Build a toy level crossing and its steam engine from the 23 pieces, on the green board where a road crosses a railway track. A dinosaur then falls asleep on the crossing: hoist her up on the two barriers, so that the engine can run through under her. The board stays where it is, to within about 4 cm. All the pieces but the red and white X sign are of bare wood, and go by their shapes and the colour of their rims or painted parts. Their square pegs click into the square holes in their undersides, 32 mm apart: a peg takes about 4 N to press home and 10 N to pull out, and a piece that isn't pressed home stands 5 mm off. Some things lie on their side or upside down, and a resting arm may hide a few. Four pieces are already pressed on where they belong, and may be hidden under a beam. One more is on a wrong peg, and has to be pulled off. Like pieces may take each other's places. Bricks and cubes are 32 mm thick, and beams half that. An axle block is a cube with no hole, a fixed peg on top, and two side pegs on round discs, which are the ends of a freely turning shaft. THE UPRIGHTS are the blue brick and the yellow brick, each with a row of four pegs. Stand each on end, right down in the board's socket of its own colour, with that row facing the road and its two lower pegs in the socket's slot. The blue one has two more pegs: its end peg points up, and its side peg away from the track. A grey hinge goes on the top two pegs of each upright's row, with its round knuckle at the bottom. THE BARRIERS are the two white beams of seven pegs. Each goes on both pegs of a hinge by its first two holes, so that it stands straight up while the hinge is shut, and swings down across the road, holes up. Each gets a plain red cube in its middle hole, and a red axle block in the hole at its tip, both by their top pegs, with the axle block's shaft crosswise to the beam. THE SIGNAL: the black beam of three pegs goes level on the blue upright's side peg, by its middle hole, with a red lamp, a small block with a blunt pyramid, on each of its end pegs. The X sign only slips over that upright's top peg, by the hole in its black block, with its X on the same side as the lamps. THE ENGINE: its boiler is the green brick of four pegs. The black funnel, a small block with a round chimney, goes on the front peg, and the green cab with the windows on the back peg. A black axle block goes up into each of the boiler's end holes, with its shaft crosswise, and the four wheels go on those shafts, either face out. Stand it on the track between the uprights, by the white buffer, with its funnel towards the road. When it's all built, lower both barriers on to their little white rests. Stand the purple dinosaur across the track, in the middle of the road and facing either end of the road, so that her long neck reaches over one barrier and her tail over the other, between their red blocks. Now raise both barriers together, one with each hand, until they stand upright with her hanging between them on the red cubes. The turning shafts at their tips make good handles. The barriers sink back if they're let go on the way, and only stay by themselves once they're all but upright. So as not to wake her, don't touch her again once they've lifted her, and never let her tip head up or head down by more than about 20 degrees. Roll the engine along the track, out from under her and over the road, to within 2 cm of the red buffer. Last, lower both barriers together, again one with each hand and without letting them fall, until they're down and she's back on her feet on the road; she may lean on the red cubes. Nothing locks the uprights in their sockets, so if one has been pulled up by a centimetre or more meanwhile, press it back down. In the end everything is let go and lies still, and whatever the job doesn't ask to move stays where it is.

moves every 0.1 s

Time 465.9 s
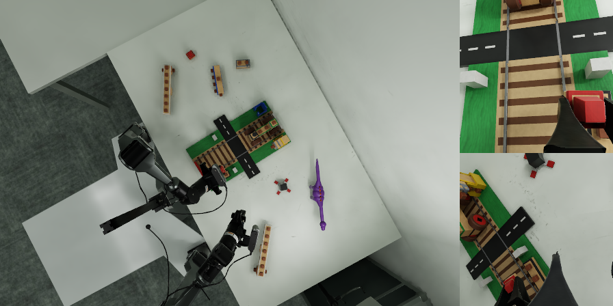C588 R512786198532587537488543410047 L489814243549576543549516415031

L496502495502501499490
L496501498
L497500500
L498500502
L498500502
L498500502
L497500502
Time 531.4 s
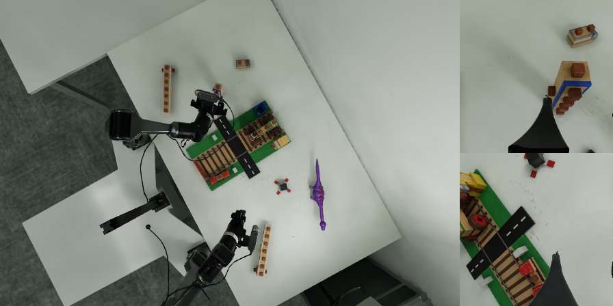C588 R512786198532587537488543410048 L481797320519566573597500474058

L506503507502502499500
L506503507502502499500
L505501506502501498500
L505499504502501498500
L505498502
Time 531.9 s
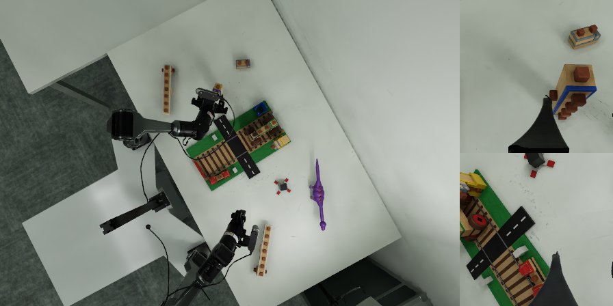C588 R512786198532587537488543410048 L482798322519565573596501474058

L505498501
L504498501
L504497501
L504497500
L502498500
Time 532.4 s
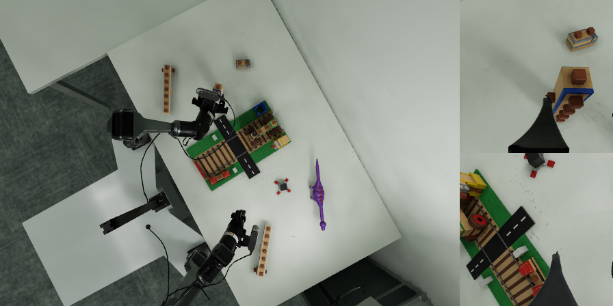C588 R512786198532587537488543410048 L482798322521564574596500473058

hold
hold
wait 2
L503505507
L505511513
L506515518
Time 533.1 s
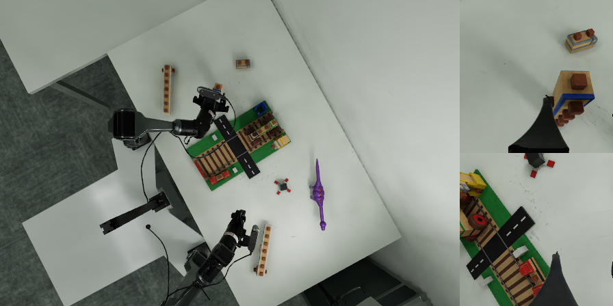C588 R512786198532587537488543410048 L484800324521564574596500473058

L506516518
L505514516
L504512514500501500500
L503510512
L503508510
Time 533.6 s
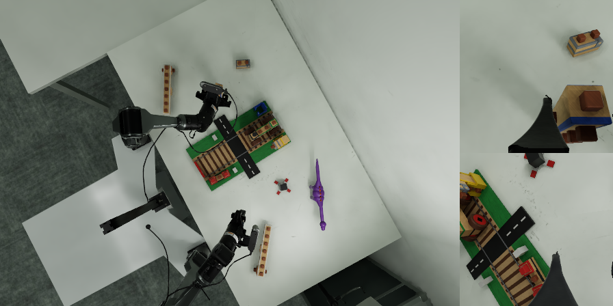C588 R512786198532587537488543410048 L486805330522564574596499472058

L502506507
L501503504
L500501502
hold
L500500501500499500460
